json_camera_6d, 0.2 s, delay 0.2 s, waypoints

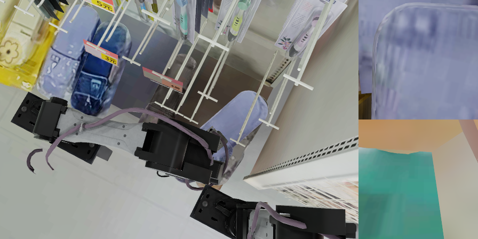R 510 70 678, 40 -62 68, 87 49 -6, 94. L 61 91 1236, 30 -12 94, 64 76 -11, 76. Camera 1477, 0 -18 -98
{"right": {"position": [0.510, 0.070, 0.678], "rotation": [0.297, -0.615, -0.731, 0.867, 0.494, -0.063], "gripper": 0.094}, "left": {"position": [0.061, 0.091, 1.236], "rotation": [0.706, -0.637, -0.308, 0.639, 0.761, -0.110], "gripper": 0.076}}

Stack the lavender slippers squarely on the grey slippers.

{"right": {"position": [0.510, 0.070, 0.678], "rotation": [0.296, -0.614, -0.731, 0.867, 0.494, -0.063], "gripper": 0.094}, "left": {"position": [0.081, 0.089, 1.256], "rotation": [0.728, -0.649, -0.223, 0.654, 0.754, -0.059], "gripper": 0.065}}
